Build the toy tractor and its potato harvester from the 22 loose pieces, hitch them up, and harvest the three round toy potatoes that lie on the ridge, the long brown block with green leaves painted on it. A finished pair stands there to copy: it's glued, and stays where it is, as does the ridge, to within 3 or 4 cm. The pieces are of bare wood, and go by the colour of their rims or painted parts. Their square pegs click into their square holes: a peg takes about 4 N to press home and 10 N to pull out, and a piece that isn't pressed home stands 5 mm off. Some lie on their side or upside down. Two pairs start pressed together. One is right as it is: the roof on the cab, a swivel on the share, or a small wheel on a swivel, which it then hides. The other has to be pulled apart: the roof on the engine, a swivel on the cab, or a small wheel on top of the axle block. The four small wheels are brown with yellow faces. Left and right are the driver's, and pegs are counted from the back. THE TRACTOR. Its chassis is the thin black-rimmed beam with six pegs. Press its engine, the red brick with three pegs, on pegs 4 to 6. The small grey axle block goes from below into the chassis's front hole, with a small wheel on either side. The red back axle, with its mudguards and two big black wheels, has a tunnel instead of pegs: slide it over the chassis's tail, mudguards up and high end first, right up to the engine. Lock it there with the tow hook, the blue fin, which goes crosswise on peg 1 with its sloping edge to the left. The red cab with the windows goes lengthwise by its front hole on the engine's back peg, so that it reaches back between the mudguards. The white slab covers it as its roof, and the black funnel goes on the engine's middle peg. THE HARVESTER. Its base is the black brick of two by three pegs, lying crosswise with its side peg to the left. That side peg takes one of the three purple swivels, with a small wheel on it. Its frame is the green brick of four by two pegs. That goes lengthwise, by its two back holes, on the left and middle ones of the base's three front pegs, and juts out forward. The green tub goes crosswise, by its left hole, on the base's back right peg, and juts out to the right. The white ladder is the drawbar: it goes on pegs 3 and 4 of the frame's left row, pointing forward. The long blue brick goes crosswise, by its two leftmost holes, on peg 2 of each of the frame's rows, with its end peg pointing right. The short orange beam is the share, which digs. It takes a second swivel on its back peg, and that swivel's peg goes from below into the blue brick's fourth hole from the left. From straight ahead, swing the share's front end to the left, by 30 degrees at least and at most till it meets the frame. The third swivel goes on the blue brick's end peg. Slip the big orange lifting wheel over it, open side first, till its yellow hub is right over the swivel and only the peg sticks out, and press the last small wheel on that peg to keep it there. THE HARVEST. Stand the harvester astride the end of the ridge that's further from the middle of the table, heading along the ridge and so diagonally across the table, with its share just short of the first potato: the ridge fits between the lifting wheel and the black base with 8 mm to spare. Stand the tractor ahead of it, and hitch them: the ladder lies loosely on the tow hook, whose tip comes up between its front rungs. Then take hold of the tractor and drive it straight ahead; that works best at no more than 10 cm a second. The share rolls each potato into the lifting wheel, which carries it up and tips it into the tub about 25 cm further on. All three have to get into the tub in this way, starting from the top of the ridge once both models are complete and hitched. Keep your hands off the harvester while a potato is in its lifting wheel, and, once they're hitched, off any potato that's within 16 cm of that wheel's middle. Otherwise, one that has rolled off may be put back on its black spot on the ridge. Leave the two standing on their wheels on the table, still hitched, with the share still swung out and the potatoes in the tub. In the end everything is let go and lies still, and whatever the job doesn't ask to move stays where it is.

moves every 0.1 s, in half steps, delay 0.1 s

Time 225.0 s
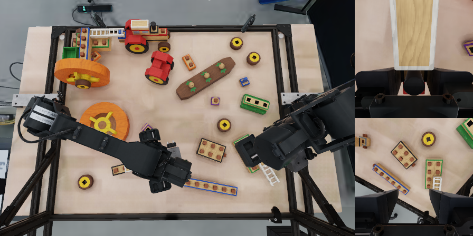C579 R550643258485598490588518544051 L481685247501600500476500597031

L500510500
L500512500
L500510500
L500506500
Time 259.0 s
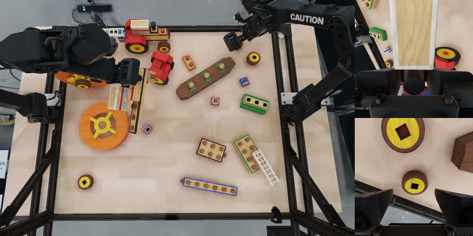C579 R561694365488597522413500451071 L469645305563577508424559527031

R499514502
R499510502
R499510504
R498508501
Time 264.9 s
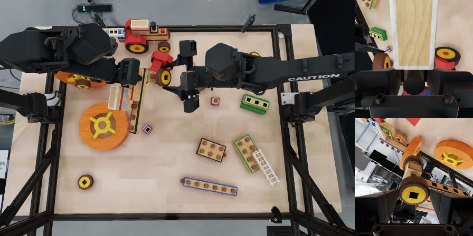C579 R487643305409540514508548413052 L469645305563577508424559527031

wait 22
R495502503498502499490
R491504504496504501490
R491506504
R491506504496502501490
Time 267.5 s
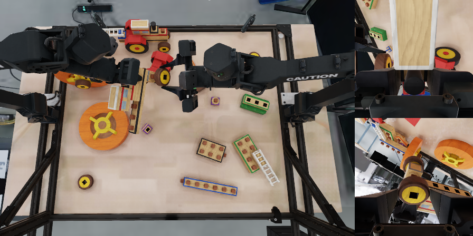C579 R486644306409539515506547412052 L469645305563577508424559527031

R491506504496504501490
R493504504
R493504502
R493504502498502501490
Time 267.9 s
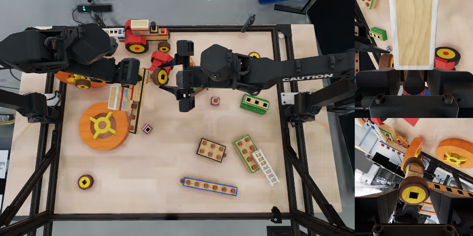C579 R485645306409539516504545411052 L469645305563577508424559527031

R493504504496504501490
R493504504496504501490
R493504502
R493504502
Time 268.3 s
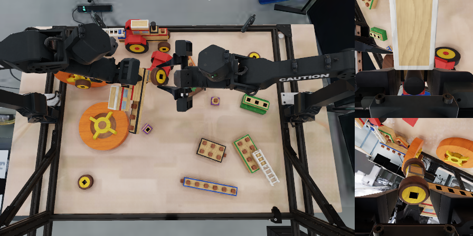C579 R483645307409539517502543410052 L469645305563577508424559527031

R493504502
R493506504
R493508502498502499490
R493508502
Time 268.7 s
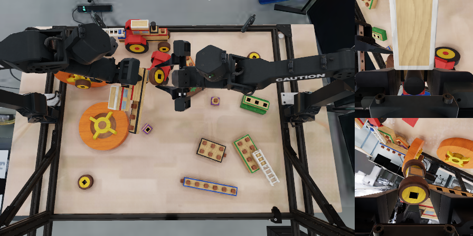C579 R482646307410539517501543410052 L469645305563577508424559527031

R498504501
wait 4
R498504501 L502500501
R496506501 L502496501
R495508503 L502494499501500498490
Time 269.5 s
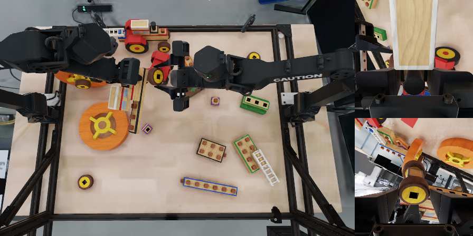C579 R481647308410539517501542409052 L469645305563578508424559527031

R495506503 L502494499
R493508502 L505494497499502496490
R493510502 L504492499
R496506501 L502494499
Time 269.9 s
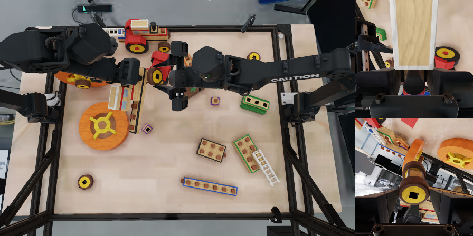C579 R480648308410539518501542409052 L469645305563577508424559527031

R499504502 L502494499
L504492499
L504492499
L502494499
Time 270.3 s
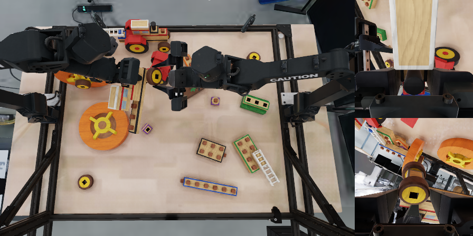C579 R480648308409539517501542409052 L469645305563577508424559527031

R498504499 L502494499
R500506500 L502494499
R500504500 L502496499
R500502500 L501498498
R501498498 L498502499500500500490
R502494499 L498502499501500502490
R502492499 L498504499
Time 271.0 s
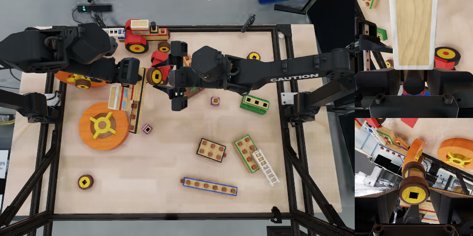C579 R480648308410539517501542409052 L469645305563577508424559527031

R501492498 L498506501501498502490
R500496500 L498506501
hold
L498504501
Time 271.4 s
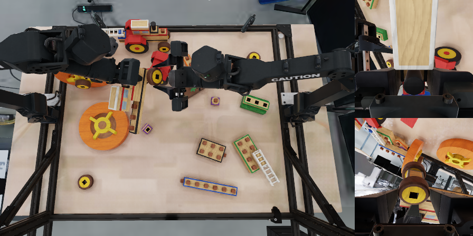C579 R480648308410540517501542409052 L469645305563577508424559527031

L498504501
L498504501
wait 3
R501498498499500502521
R501498498499500502521
R500500500502500501518
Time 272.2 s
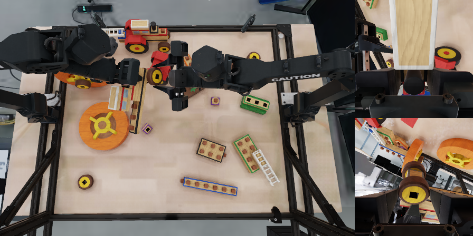C579 R480647308410539517501542409060 L469645305563577509424559527031

L502496499
L502496499
hold
hold
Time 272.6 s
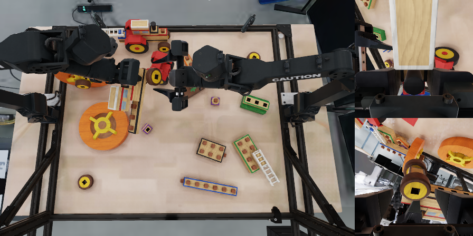C579 R480647308409539518500543409071 L469645305562578509424558527031

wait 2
R511496497
R522490496
R527484493
R527486493
R525486493
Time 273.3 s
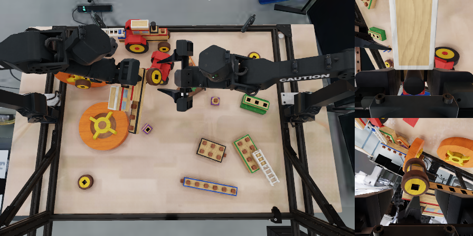C579 R484645307409539518501543410071 L469645305562578509424559527031

R518490495
R532464484
R552436473
R565420469
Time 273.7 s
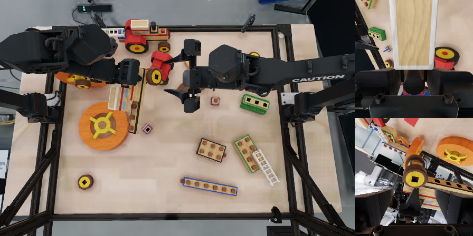C579 R490640305410539518501543410071 L469645305562578509424559527031

R569422470498500499500
R566434475
R563440479
R536470490
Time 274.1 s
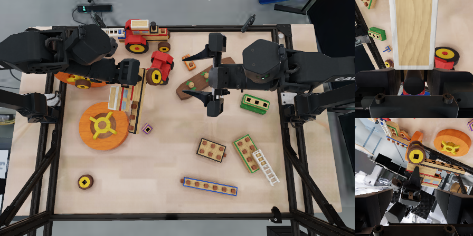C579 R503625299410539517501543410071 L469645305562578509424559527031

R513490498
hold
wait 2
R507492496
R529476492
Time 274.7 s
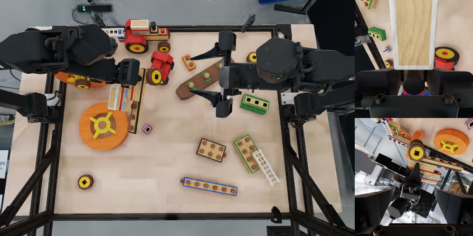C579 R506622298410539518501543410071 L469645305562578509424559527031

R559460484
R586450484
R604448487
R610452493
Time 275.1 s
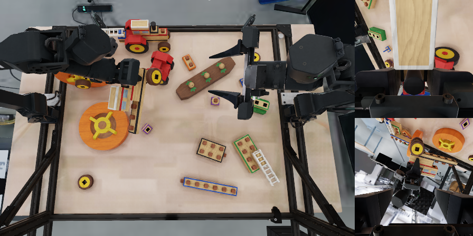C579 R519614295409539517501543410071 L469645305562578509424559527031

R607460498
R589474501
R558486502
R524494503
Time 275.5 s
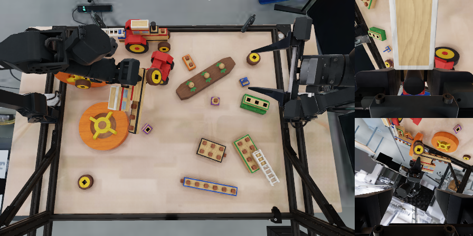C579 R539607295409538518501543410071 L469645305562578509424559527031

R506498502
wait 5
L501500498500502500490
L503502497501506502490
L505502491505510504490
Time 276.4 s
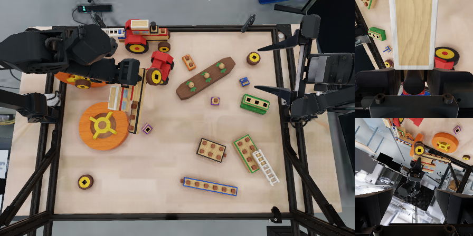C579 R540606295409538518500543410071 L469645305562578509424558527031

L506504487507514504490
L507506483511518505490
L510508480513524506490
L511510476516528509490
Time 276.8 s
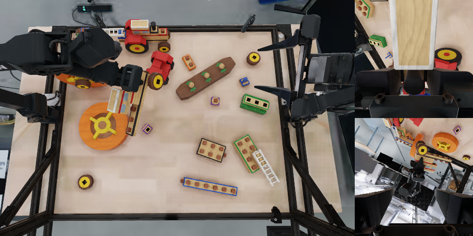C579 R540606295409538518500543410071 L470646302561579506426554539031

L513512470518532509490
L514512467520536510490
L515514465522542511490
L514516460524546511490
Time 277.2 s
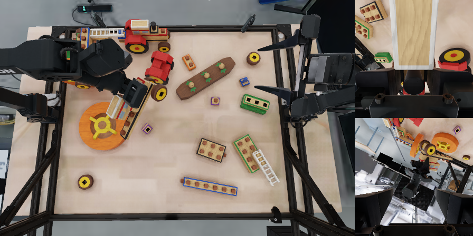C579 R540606295409538518501543410071 L473649296557582502434544562031

L513518456524548509490
L512518453526550510490
L511520449526554512490
L511518449526556510490
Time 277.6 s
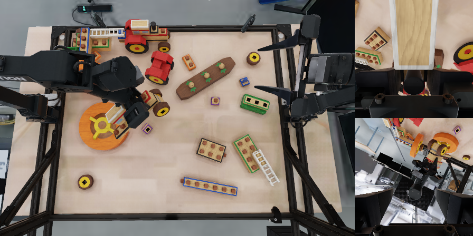C579 R540606295409538518500543410071 L475652287551586497458528586031

L509522446528560510490
L508524444528562510490
L507524442526564510490
L503526438527566508490
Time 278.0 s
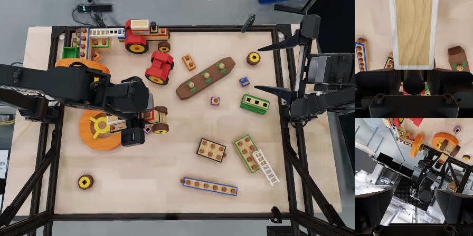C579 R540606295409538518500543410071 L477656276542590493497509600031

L502526438527568508490
L500528437527568508490
L498526437527570508490
L496528436525570507490
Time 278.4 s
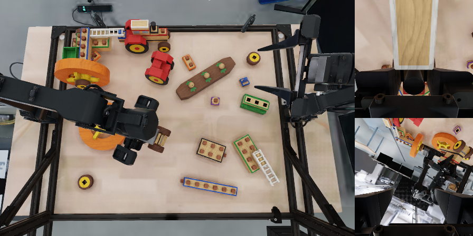C579 R540606295409538518500543410071 L477662264533594490544494590031

L492526435523570507490
L489530436523570507490
L487530438521570506490
L484528439519570506490
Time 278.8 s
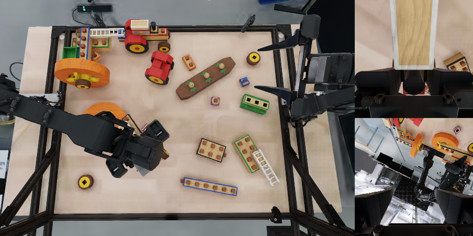C579 R540606295409538518500543410071 L475668250523597490585486551031

L484526441519568506490
L481528442519566506490
L478528446517566505490
L477528450515564505490
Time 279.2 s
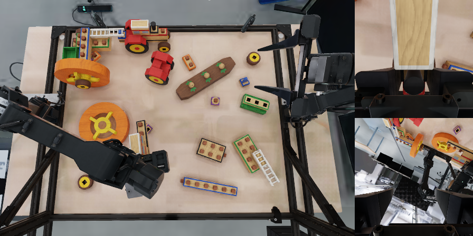C579 R540606295409538518500543410071 L471673240515598492598486511031

L479526452513560506490
L478524454513556506490
L478522456511554505490
L476522460512550503490
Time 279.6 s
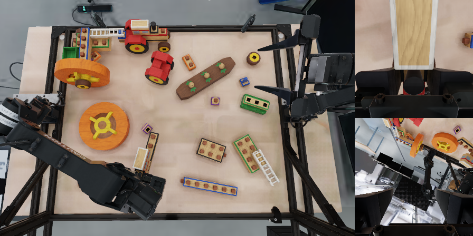C579 R540606295409538518500543410071 L467678230509599495595490470031

L477522464509546505490
L482518470507542504490
L481516473507538504490
L482514476505532504490
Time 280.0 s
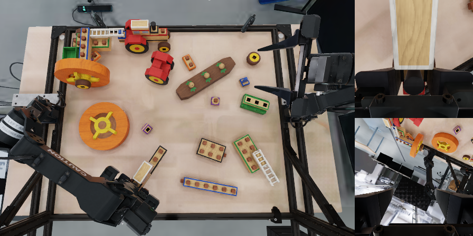C579 R540606295409538518500543410071 L463682223505600498581495442031

L485512479505526504490
L490510485503522503490
L492506491504516501490
L495506494502510501490
